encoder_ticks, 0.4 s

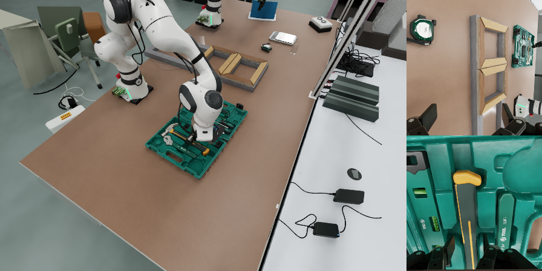R joints -4 31 -14 -104 3 116 -12, 534 -670 78, -31 -2 -95, -5 -100 4, 45. L joints 8 -12 10 -146 -50 106 46, 387 474 262, 3 -80 -60, 2 -60 80, 90. Camera 876 -1126 869, -31 51 -80, 86 51 -1
2001,2398,1890,862,2084,3367,1910,45,2140,1912,2161,392,1475,3250,2575,90

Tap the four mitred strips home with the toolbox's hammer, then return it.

2002,2396,1892,799,2083,3428,1905,45,2140,1912,2161,392,1475,3250,2575,90
